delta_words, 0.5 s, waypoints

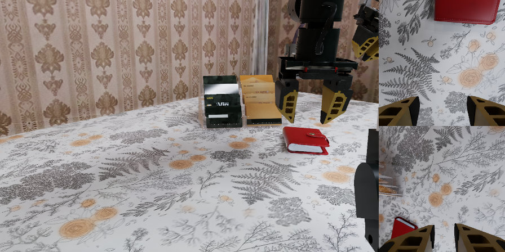R 410 58 750, -37 89 27, 93 35 10, 19. L 189 133 483, 0 100 3, 99 1 -11, 46. Camera 228, 0 30 95, 100 0 0

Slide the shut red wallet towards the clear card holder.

R open 23 L left 49 up 32 near 39 tipaway 6 ccw 6 open 13
